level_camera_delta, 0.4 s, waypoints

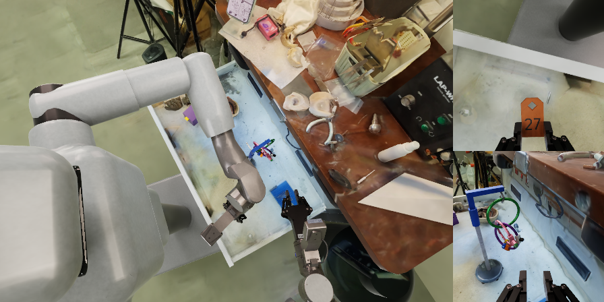R 204 737 50, -8 34 94, 100 0 8, 20. L 19 871 -12, -15 97 -20, -71 3 70, 27. Camera 924, 0 97 25, 100 0 0

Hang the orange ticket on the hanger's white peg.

R500500500500500500501 L511387578455473498473
